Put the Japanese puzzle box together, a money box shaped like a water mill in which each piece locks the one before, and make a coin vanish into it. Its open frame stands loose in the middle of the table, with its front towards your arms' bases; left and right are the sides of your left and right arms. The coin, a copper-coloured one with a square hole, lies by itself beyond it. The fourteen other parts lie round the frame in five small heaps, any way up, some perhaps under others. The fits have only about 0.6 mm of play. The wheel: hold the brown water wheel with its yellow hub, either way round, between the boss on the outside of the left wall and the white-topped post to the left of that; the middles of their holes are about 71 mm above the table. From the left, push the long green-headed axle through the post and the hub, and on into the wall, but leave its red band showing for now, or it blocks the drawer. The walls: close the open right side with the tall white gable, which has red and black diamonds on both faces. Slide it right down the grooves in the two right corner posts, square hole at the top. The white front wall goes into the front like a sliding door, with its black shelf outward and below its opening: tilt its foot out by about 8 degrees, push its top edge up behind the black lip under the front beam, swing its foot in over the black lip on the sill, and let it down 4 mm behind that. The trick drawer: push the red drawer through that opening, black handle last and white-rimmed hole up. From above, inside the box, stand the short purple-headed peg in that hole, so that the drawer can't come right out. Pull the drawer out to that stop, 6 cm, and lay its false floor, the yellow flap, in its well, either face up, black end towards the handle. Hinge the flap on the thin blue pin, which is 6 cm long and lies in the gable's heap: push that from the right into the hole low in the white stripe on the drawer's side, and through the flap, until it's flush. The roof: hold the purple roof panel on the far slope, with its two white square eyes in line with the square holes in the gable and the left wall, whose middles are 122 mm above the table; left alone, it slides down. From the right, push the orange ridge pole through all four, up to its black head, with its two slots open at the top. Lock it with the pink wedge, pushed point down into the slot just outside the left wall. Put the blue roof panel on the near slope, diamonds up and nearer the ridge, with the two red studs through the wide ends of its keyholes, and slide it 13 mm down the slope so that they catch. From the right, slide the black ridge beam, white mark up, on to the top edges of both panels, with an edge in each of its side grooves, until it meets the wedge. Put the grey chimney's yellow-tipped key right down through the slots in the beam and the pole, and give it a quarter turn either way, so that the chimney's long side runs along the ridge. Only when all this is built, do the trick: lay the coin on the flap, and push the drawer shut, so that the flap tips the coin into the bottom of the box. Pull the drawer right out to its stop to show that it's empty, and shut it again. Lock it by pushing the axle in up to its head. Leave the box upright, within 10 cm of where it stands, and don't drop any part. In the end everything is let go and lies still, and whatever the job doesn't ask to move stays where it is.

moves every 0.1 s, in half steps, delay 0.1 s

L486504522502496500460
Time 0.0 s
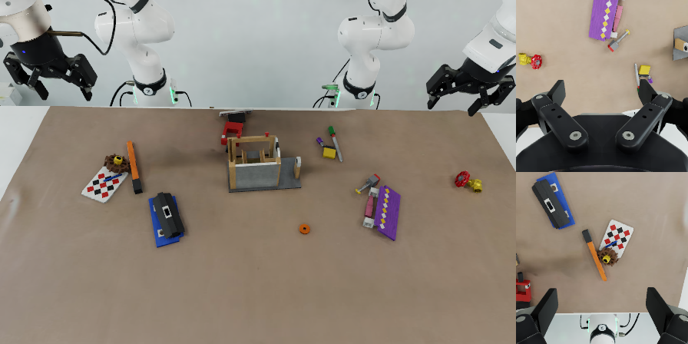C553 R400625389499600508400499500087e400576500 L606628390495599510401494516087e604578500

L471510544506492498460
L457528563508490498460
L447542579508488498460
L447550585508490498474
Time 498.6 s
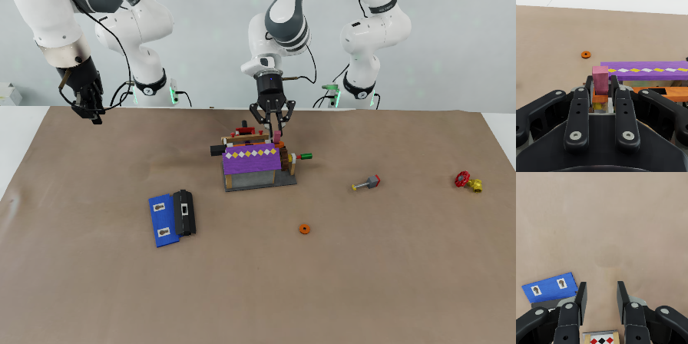C553 R403654406500600498491502600033e386575526 L515676415513549414401501486033e573586546

R550512469494442512500 L498488520
R549518465494440514500 L495476540
R551528461494440516500 L501460554504496504500
R551534455494440516500 L515444562506494508500
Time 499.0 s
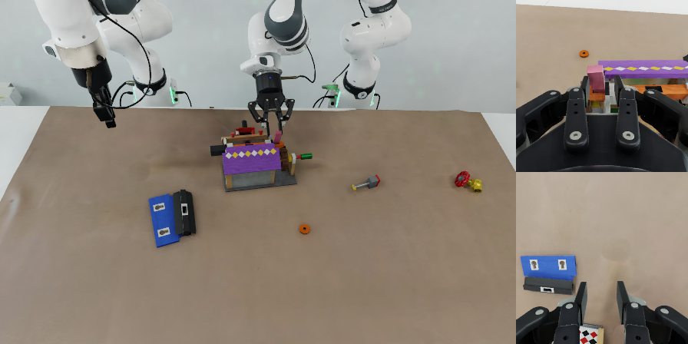C553 R411655403499600492464507593033e386575524 L513674417512550414401499486033e576585547

R551542455496442518500 L543434549514488516500
R551546453496444518500 L569432533520482524500
R537536461498456516500 L568448521518484520500
R537540461498456516500 L578454517520482520500
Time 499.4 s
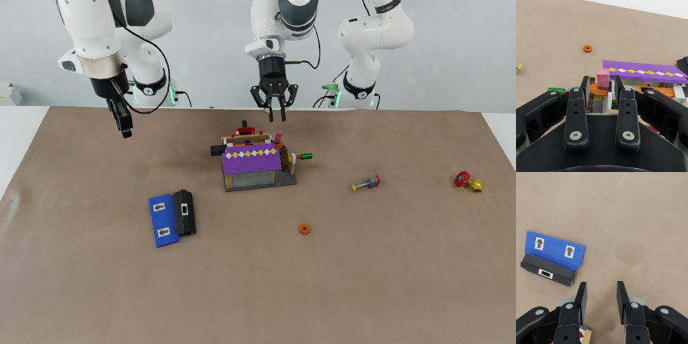C553 R419660398497599488442508581033e388575520 L518665421511558419403489479033e586583551

R539542459498454518500 L582460519524480524500
R531534464498462516500 L570468521520484518500
R537542463498458518500 L578468523520482520500
R543548459498454518500 L584470525524480522500
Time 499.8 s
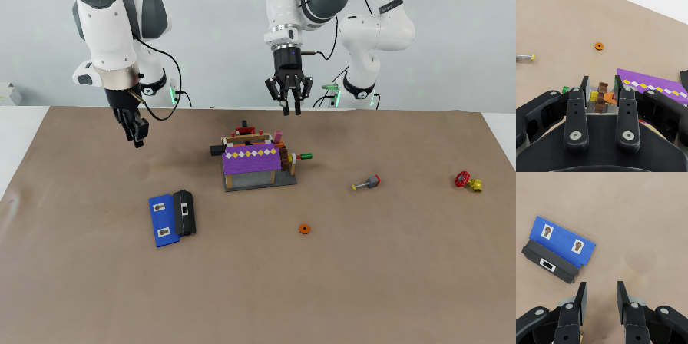C553 R425665395495599485428506569033e392574515 L527659420511567426407480468033e595582553

R535542465498462516500 L572478527522484518500
R539548463498460518500 L578478527524482520500
R543554459498456520500 L584484529526480522500
R535546465498460516500 L570492529524484518500
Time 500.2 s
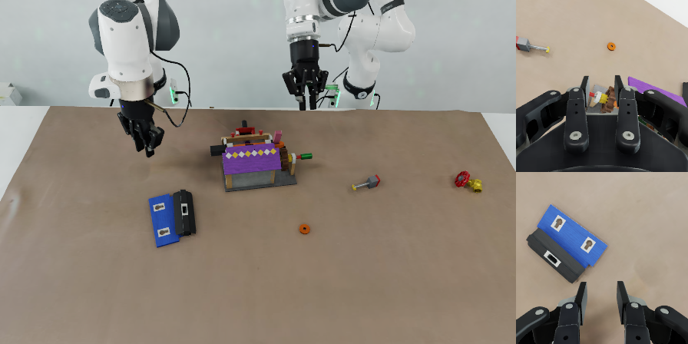C553 R431670391493598482416504554033e396574511 L538654420511575434415473455033e601583555

R539552463498458518500 L576492529526482518500
R541556461498454520500 L582496531530480520500
R535548465500462518500 L566500531526484518500
R539554465500460520500 L570498529528484520500
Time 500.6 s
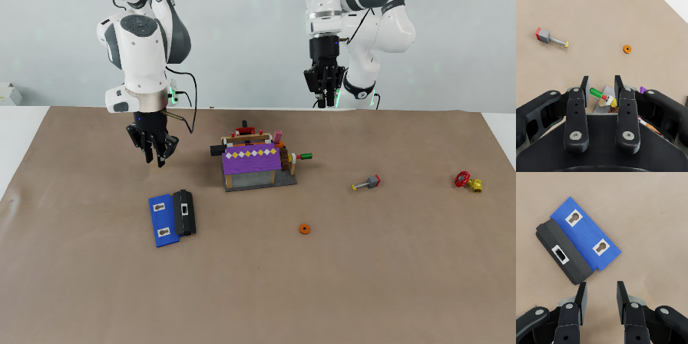C553 R437677387491597479407500537033e400575506 L550651420511582443424470442033e606584557

R543558459500456522500 L574498531530480522500
R535546461500462520500 L558500531528484518500
R539552459500458520500 L562498527530482518500
R543556453500454522500 L566500527532480520500
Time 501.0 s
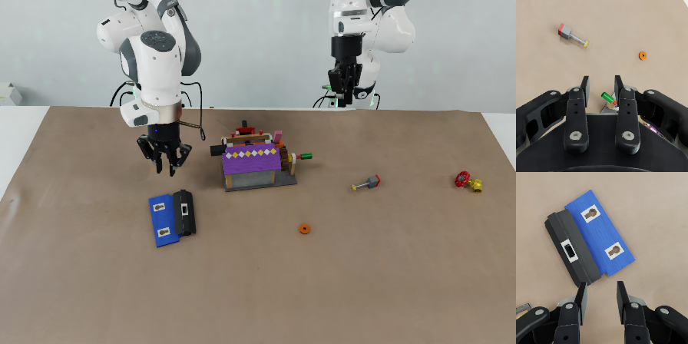C553 R442684385489597476402495521033e405576501 L561651421510588453435470430033e609584558

R535546457500462520500 L550502525528484518500
R539552455500460522500 L560504521530482518500
R541556451500454524500 L568506521532476518500
R533546457500462522500 L550506519528482516500
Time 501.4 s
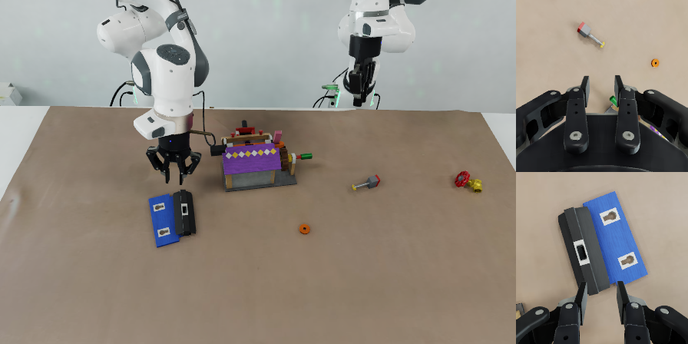C553 R447690382488595473401488502033e410578496 L572650422508593465448474419033e610584557

R533556455500464522500 L554508515530480516500
R531560454500464522500 L554512515534478517500
R525550458500470518500 L540514513530482514500
R515554460500478514500 L538516507530480514500
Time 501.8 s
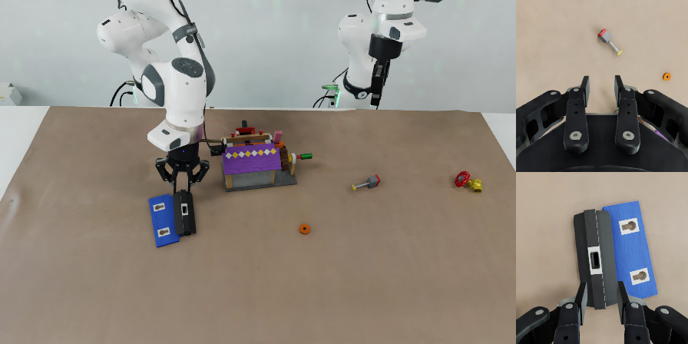C553 R451697379486594470403482487033e415580492 L583650424507597475461480410033e610584556

R505552460500486512500 L530518504530482514500
R499550462500490510500 L528518506530480514500
R497540464500490510500 L518516504526484512500
R495528466500492510500 L512516504524486512500
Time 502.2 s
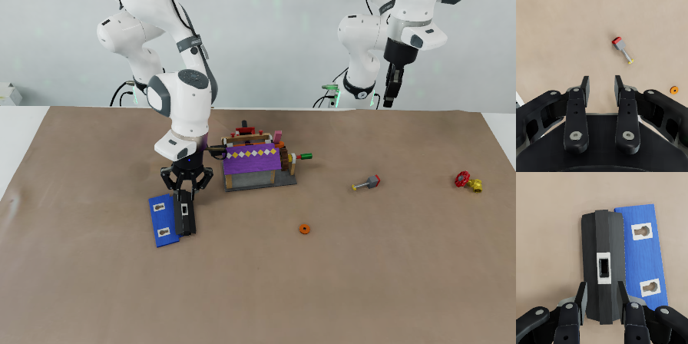C553 R452703377486594470403480484033e418582488 L590651424506599485471487405033e608582552

R495518468500492510500 L506514506522488510500
R494512472500494508500 L504514508520490510500
R494510472500494508500 L504512508520490510500
R494512474500494508500 L502512508520490512500
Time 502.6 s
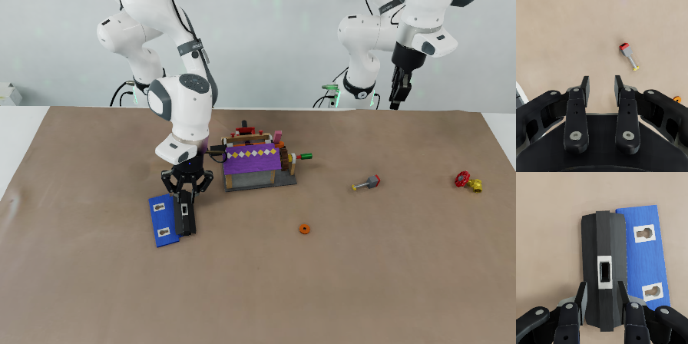C553 R452704376485594469403480484033e419583487 L593652424505599490478492403033e607580549

R496512478502494508500 L502512508520490512500
R498512484502496506500 L502512506518490510500
R500508492 L496512506516494510500
L488510506514498510500
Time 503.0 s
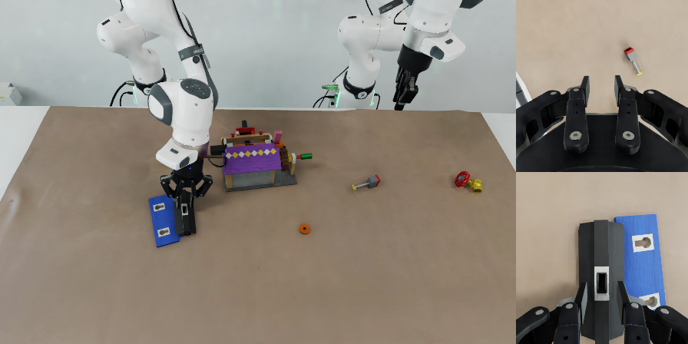C553 R451706373483594469405477481033e421584485 L596653424504600495483495401033e607580547

R500496504 L484508508512500510500
R498494506 L482508508512502508500
R500494508 L484508510510502508500
R500494508 L484508510510502508500
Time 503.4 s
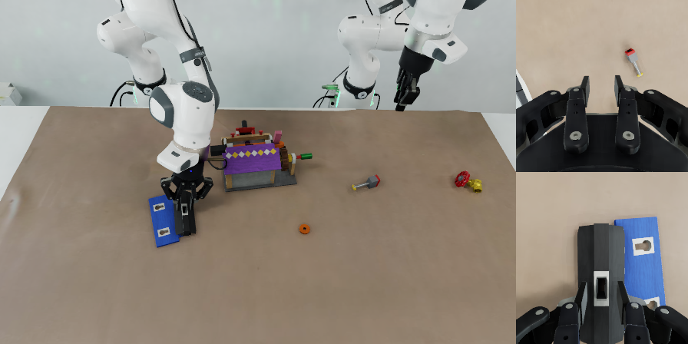C553 R451706372483594469405476481033e421585484 L596653424503600496484497401033e607579545

R500494508 L486506506508502508500
R500494508 L490504502506502506500
R500494506 L494502500504504504500
R500494506 L496500500
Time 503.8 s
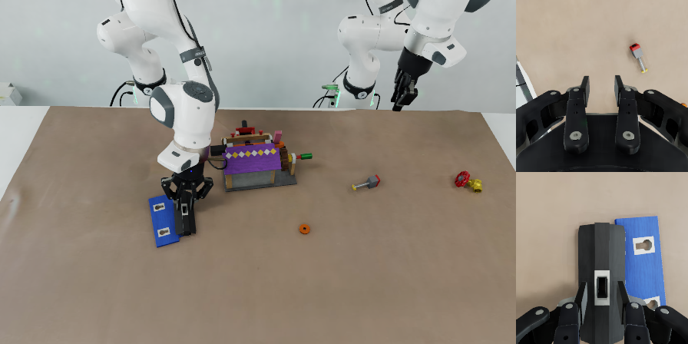C553 R452706373483594469405476481033e421585484 L595654424500600500485500401033e607579544

R498496506 L496500502
R498498506 L496498502
R498500506 L496498502
R498502506
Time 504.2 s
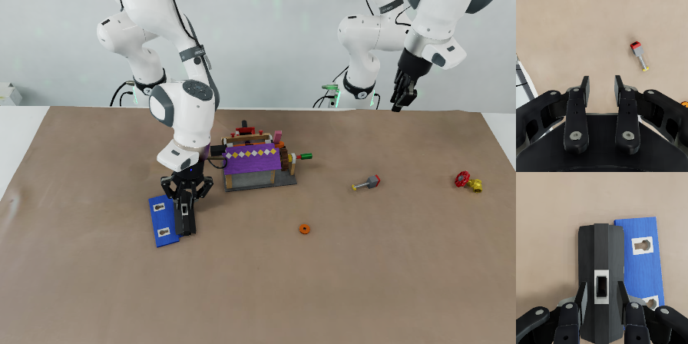C553 R452705373483594469405476481033e421585484 L594654424500600501483500401033e607579543

R498504506
R500502506
R500502504
hold
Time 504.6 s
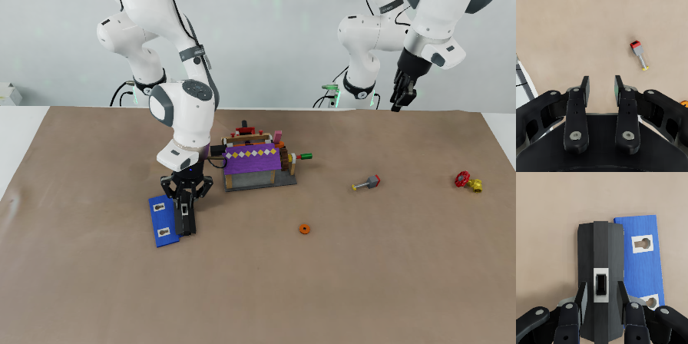C553 R451705373483594470405476481033e421584484 L594654424500600500483500401033e607579543

hold
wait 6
R500506496
R500510494
R500510496
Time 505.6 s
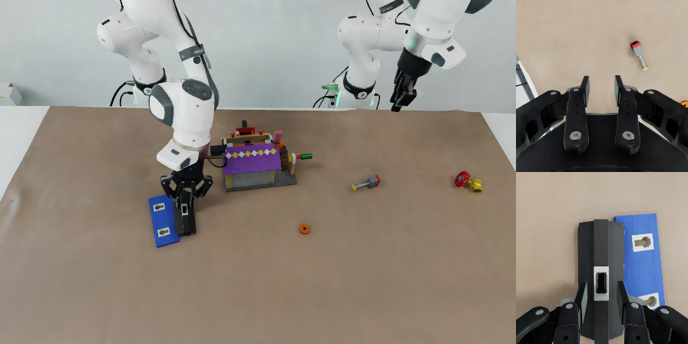C553 R451705374483594470405476481033e421584485 L594654424500600500483500401033e607579543

R500510496
R500508494
R502506494
R502506494
R502506494
R502506494
R500506496
R500506496
R500506496
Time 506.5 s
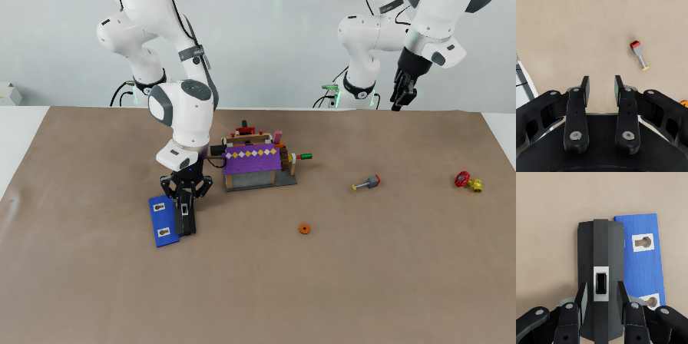C553 R451706373483594469405477481033e421584484 L594654424500600500483500401033e607579543

R502504496
R502502496
R502500496
R502498496
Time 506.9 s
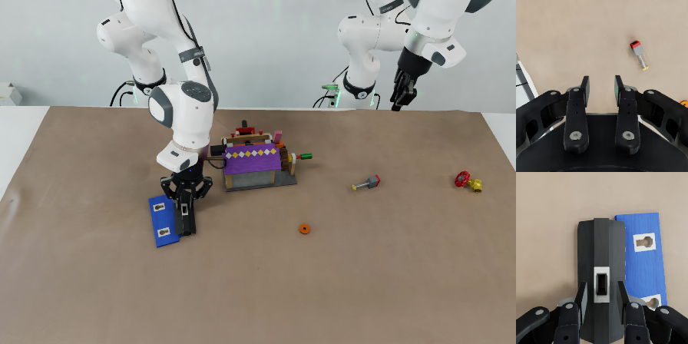C553 R451707373483594470405477481033e421585484 L594654424500600500483500401033e607579543

R502498496
R502498496
R502498496
R502498496
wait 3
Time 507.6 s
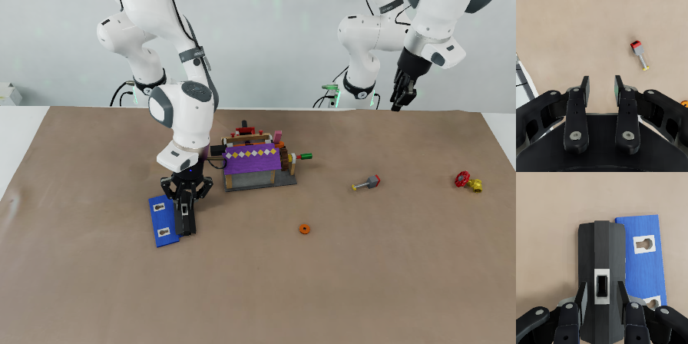C553 R451706373483594469405477481033e421585484 L594654425500600500483500401033e607579543

R498506500
R498508498
R496512498
R496514496
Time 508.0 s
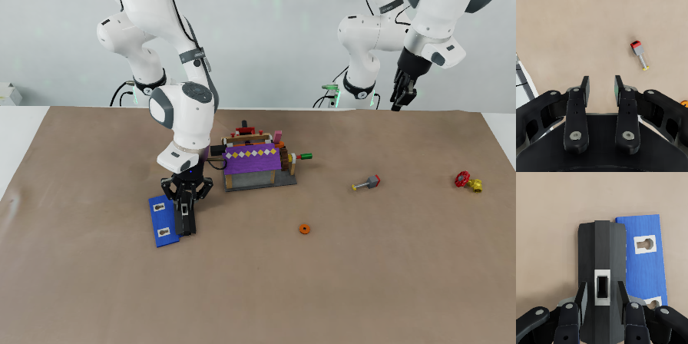C553 R451707373483594470405476481033e421585483 L594654425500600500483500401033e607579543

R498510496
R500506496
hold
hold
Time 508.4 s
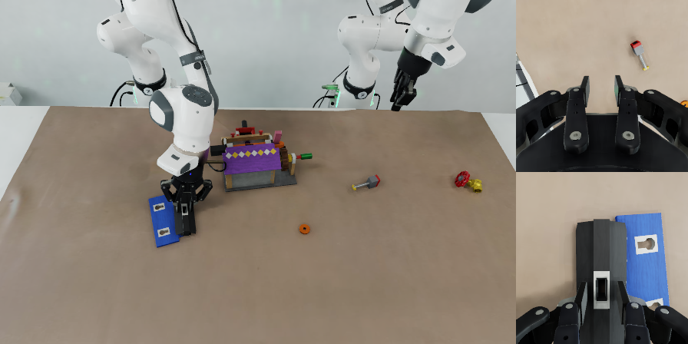C553 R451709372482594470405476481033e422586483 L594654425500600500483500401033e607579543

R500498498498500498467
R500498498498500498467
R500500500500500498468
R496500508500502500485
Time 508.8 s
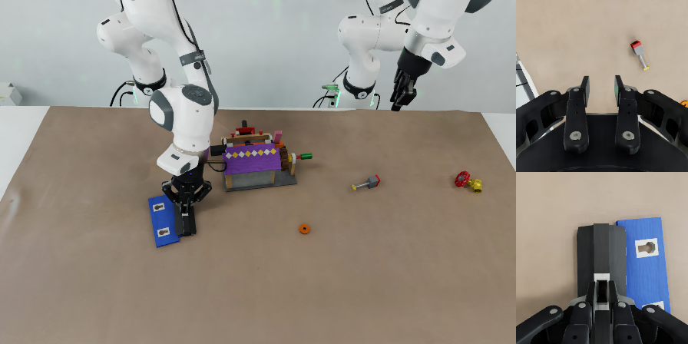C553 R451708371483593469405477481016e422586483 L594654425500600500483500401033e607579543

R496502510502502500485
R496500510502500500485
R496500510
R496500510
R496500510
R496500510
R496500510
R496500510
R496500510
R496500510
R496500510
R496500510
R496500510
R498500510
R498500510
R498500508
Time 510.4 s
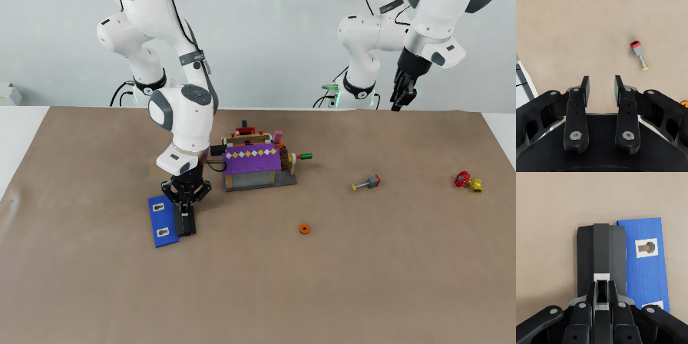C553 R451708372483594469405477481016e422585483 L594654425500600500483500401033e607579543

R500500504
hold
hold
hold
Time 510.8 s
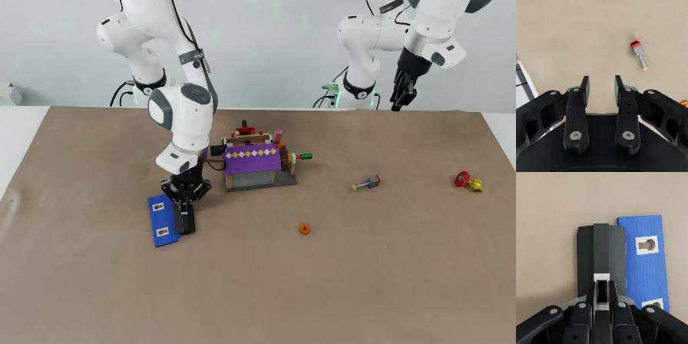C553 R451708373483594470405476481016e421585484 L594654425500600500483500401033e607579543

hold
R500488500
R500478500
R500454500
R502432498
R498424516496514494490
R493424534494528490490
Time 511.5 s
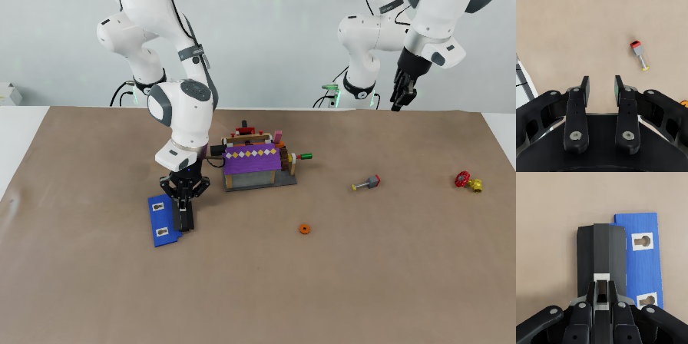C553 R450703374482594471405476481016e419583486 L594654425500600500483500401033e607579543

R487442558494542486490
R485458578494550484490
R483470592492554484490
R483476596492554484490
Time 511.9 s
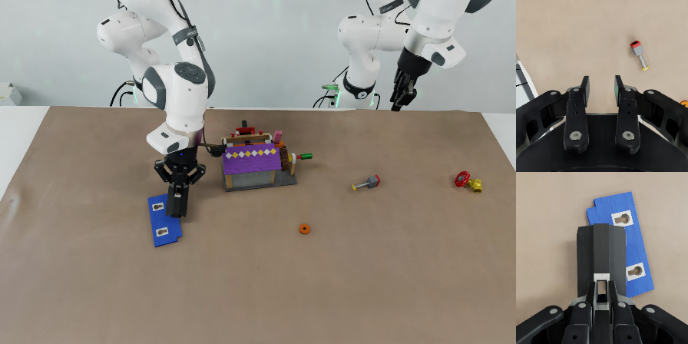C553 R446697384481595475402482503016e413579493 L594654425500600500483500401033e607579543

R487478570492540488490
R485480568490538490490
R481480570488542492490
R485482556490536494490
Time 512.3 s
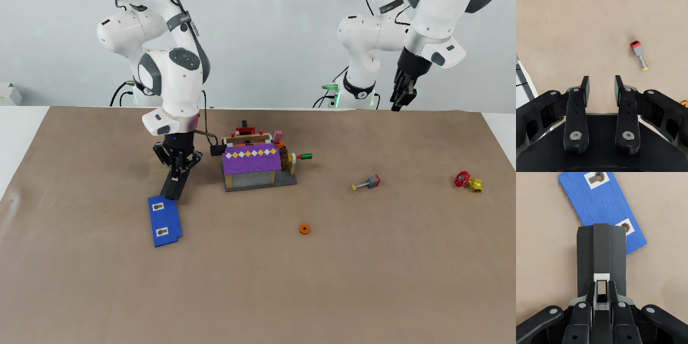C553 R443697397482596479404487524016e406576501 L594654425500600500483500401033e607579543

R485482562490538492490
R483482568488542492490
R485482554488534492490
R483484560488538492490
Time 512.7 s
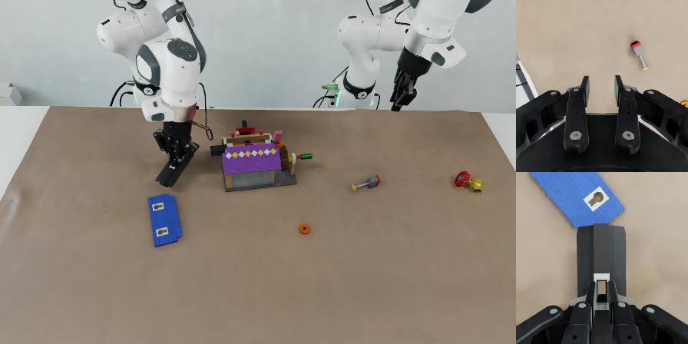C553 R441697408481596482410490542016e401575508 L594654425500600500483500401033e607579543

R479486566488544492490
R481486548488536494490
R479488550488538494490
R479490546486540494490
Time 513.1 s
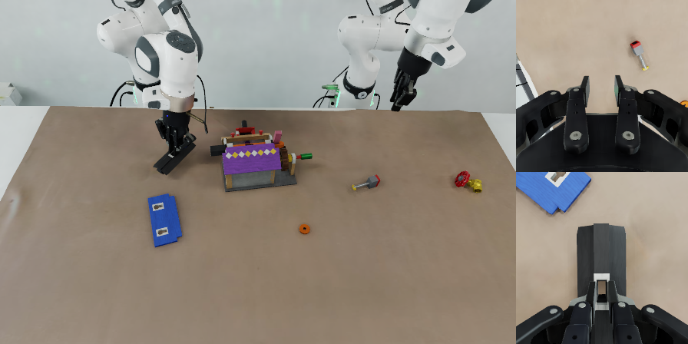C553 R438698418481597484419493558016e396574514 L594654425500600500483500401033e607579543

R481490536488536494490
R486496528488532494490
R488502520488528496490
R490506514488526496490
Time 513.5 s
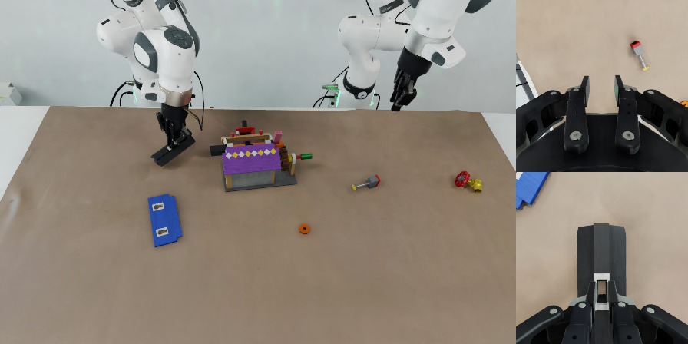C553 R435700426480597487429495570016e393574519 L594654425500600500483500401033e607579543

R496500502488518496490
R500500490488512496490
R504500480488508496490
R506502478488506496490
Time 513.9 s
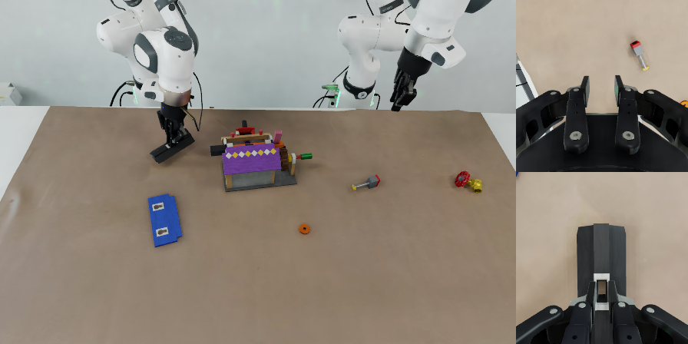C553 R434703429479597488433495574016e392574520 L594654425500600500483500401033e607579543

R506506476488504496490
R508508474488504498490
R508510472488504498490
R508508470488504498490
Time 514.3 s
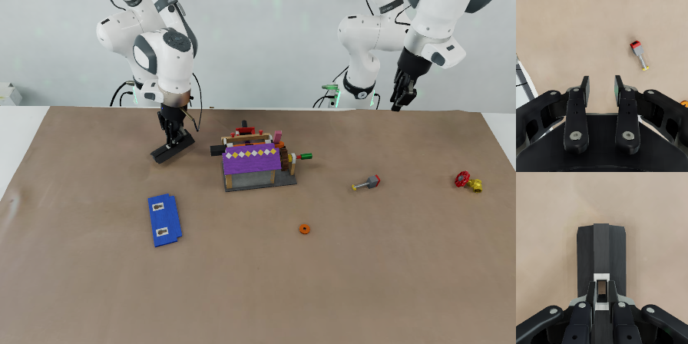C553 R434705430480597488434496575016e392574520 L594654425500600500483500401033e607579543

R508506470488504498490
R508502468490504500490
R508500468490504500490
R511500466490502500490
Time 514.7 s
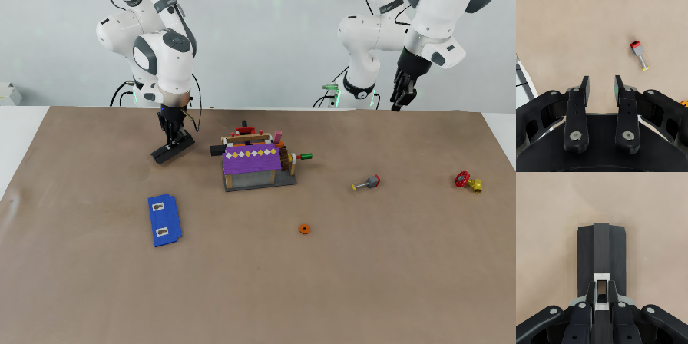C553 R434706430480597487434497575016e393574520 L594654425500600500483500401033e607579543

R511498466490502500490
R508500472492502500490
R506500478
R504498484
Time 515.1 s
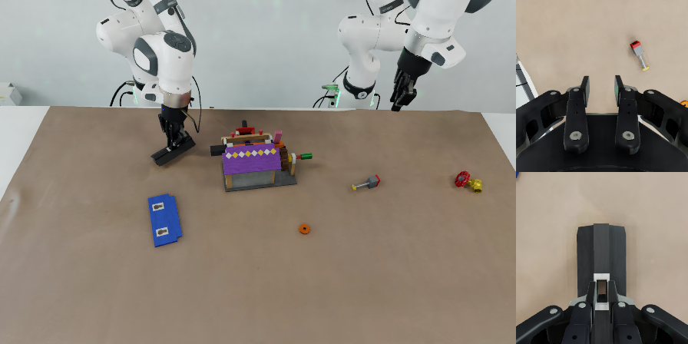C553 R435706428481597483434500575016e393574519 L594654425500600500483500401033e607579543

R502496488
R502496494
hold
hold
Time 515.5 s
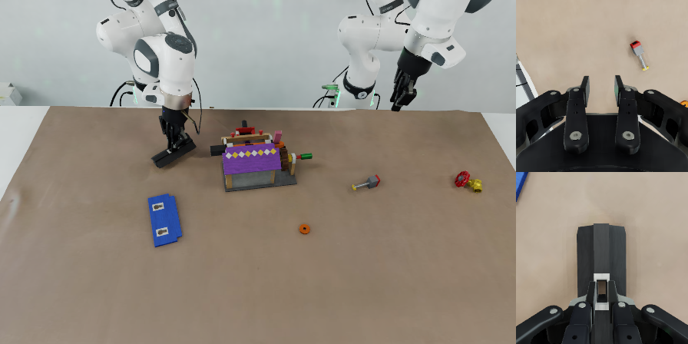C553 R435706426481597483435500576016e394574517 L594654425500600500483500401033e607579543

R498498504
R498498504
R498498504
R498498504
R498498504
R498498504
R498498504
R498498504
R498498504
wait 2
R498504502
R498508500
R498508500
R498508500
R498508502
R498508502
R500508500
R500506500
R502504498
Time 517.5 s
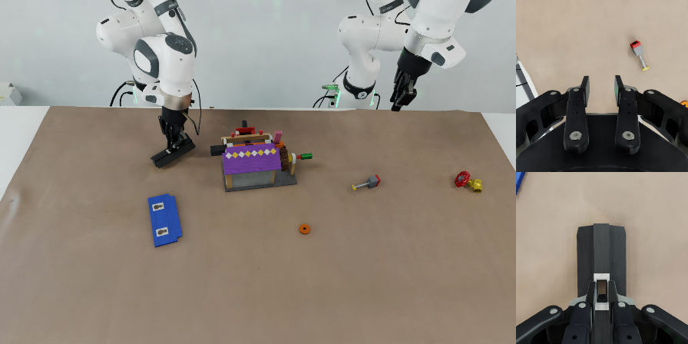C553 R434706427480596483435499576016e394574517 L594654425500600500483500401033e607579543

R502504498
R502504498
R502504498
hold
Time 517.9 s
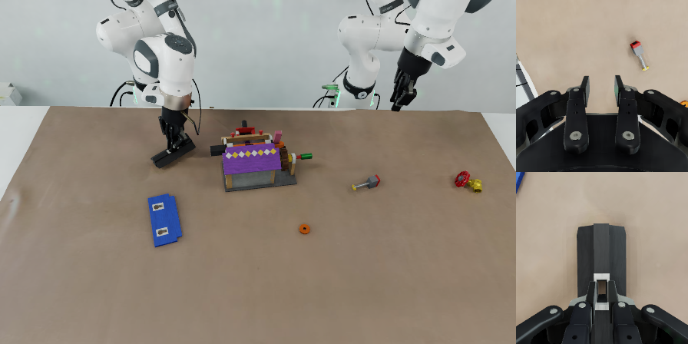C553 R435706426480597483434500575016e395574517 L594654425500600500483500401033e607579543

R500504498
R500504498
R498506496
R498506496
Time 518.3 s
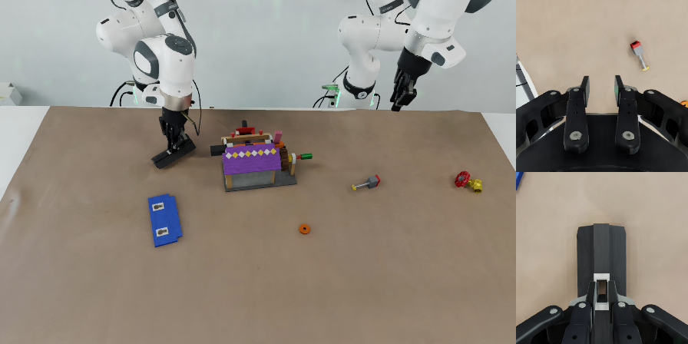C553 R435707426480597483434500575016e395574517 L594654425500600500483500401033e607579543

R498506496
R498506498
R498504498
hold
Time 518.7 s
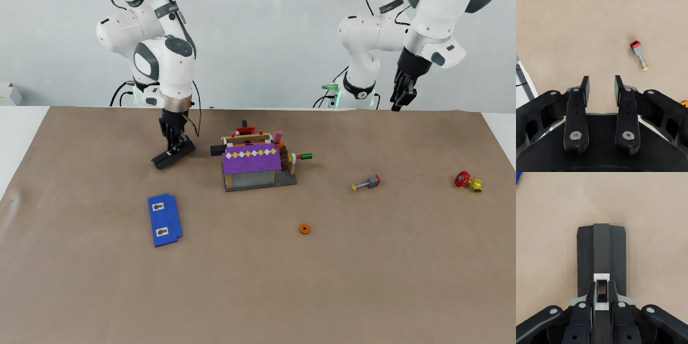C553 R434708426480597483434500575016e396574516 L594654425500600500483500401033e607579543

hold
hold
hold
R500498500500502500516
R500498500500500500516
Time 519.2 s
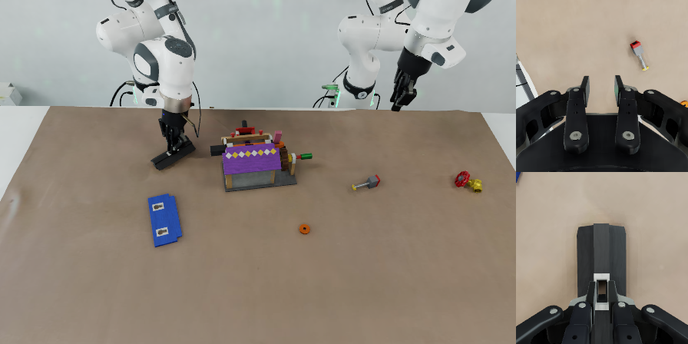C553 R434708426480597483435500576016e396574516 L594654425500600500483500401033e607579543

R502498500500500500516
R502498500500500500507
hold
hold
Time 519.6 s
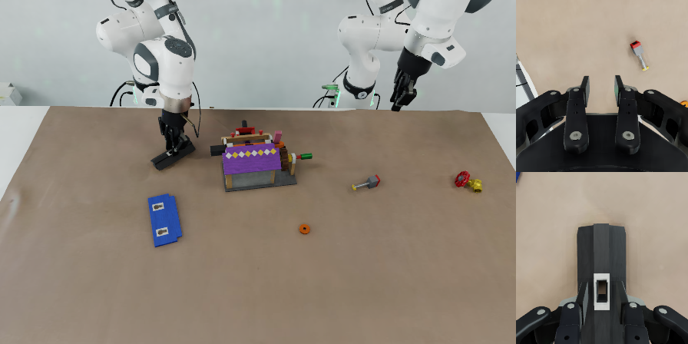C553 R434708426480597483435500576031e396574516 L594654425500600500483500401033e607579543

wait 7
R506476504
R510456508
R512438506502492500500
R512424504506486500500
R508436486512470498500
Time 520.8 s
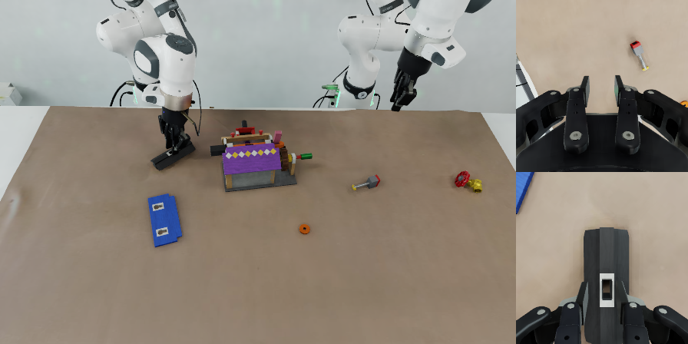C553 R435703424480596482433500575031e394574517 L594654425500600500483500401033e607579543

R505452468518458496500
R499470448522452496500
R497484436524448498500
R501496426522448498540
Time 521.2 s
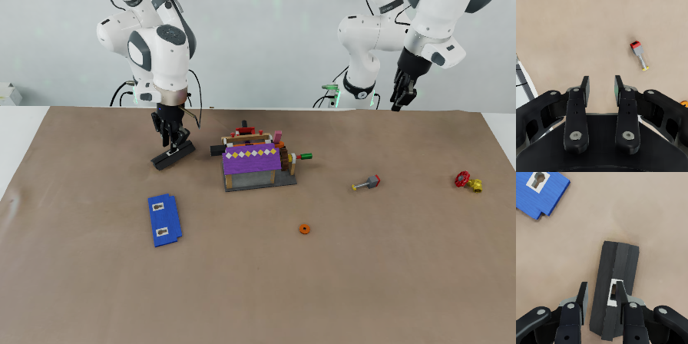C553 R435695417485598484419497558031e393574517 L594654425500600500483500401033e607579543

R505508418522446500540
R505516412522446500540
R505520406522444500540
R506524404520444498528
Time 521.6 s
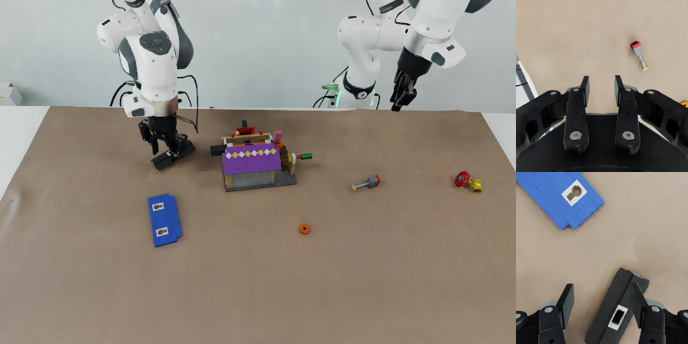C553 R434695405490599488406495534073e397575508 L594654425500600500483500401033e607579543

R506526402520444498515
R505530406518444498500
R505532406518444496500
R505538410516444496500
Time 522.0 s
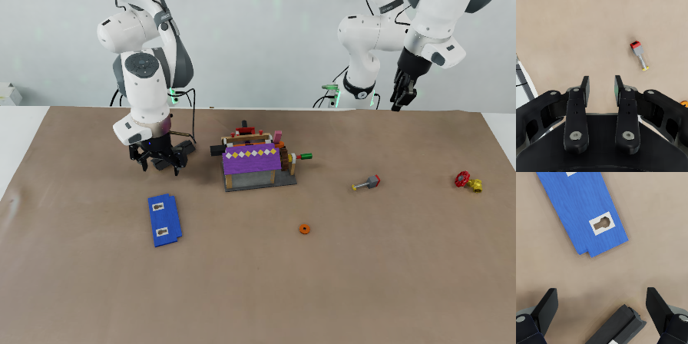C553 R434697392495600493400495506087e406577497 L594654425500600500483500401033e607579543

R501540414516446496500
R499534438512462496500
R499538450512468496500
R503540460510470494500
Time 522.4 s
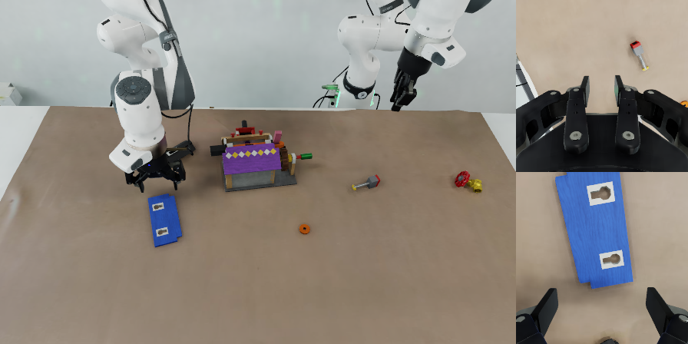C553 R433702381496600496401495484087e414582487 L594654425500600500483500401033e607579543

R505540466510472492500
R504534474510478494500
R504532484508486494500
R506532492506492494500
